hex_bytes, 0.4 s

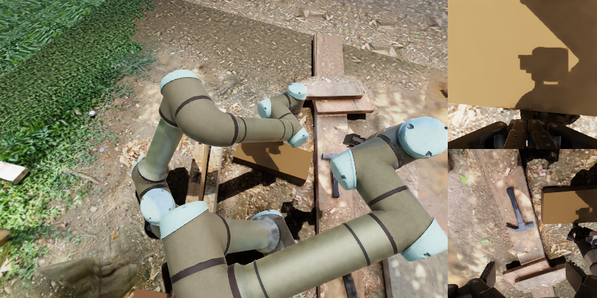R 423 643 387, 21 87 44, -91 0 41, 87. L 278 1011 663, -1 100 -8, -94 2 33, 0. Camera 1074, 0 85 52, 100 0 0

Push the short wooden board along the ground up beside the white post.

8008008008008008000017F97EC7D47FF80B80DFFF
